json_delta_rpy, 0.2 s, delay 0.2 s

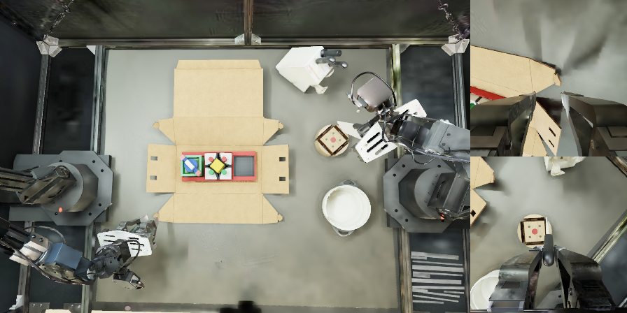R 142 -267 167, 28 15 -95, 63 -78 6, 13. L -84 250 54, 37 -31 -87, -2 94 -35, 27. Camera 4 4 860, 10 3 -99, 2 -100 -3

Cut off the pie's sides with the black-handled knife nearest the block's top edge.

{"right": {"position": {"x": -0.1, "y": -0.2, "z": -4.8}, "grip": 0.00}, "left": {"grip": 0.43}}
